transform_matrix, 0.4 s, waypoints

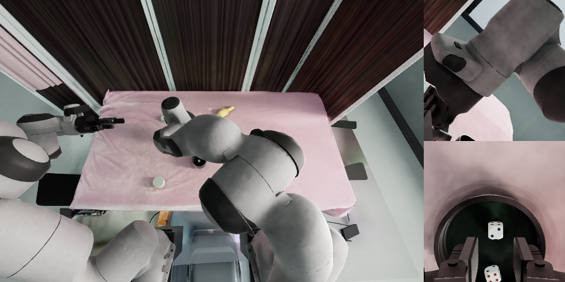R 504 147 51, 0 0 -100, 49 -87 0, 24. L 487 399 263, 5 -100 1, -70 -3 71, 85. Camera 119 -5 877, 42 0 -91, 0 -100 0
right matrix: 0.869 0.494 -0.004 0.504 0.494 -0.869 -0.003 0.147 -0.005 0.001 -1.000 0.051; gripper: 0.024
left matrix: 0.708 -0.705 0.046 0.487 0.038 -0.028 -0.999 0.399 0.705 0.709 0.007 0.263; gripper: 0.085

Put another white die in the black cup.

right matrix: 0.860 0.510 -0.004 0.507 0.510 -0.860 -0.003 0.149 -0.005 0.001 -1.000 0.038
left matrix: 0.708 -0.704 0.046 0.487 0.037 -0.028 -0.999 0.399 0.705 0.709 0.007 0.263
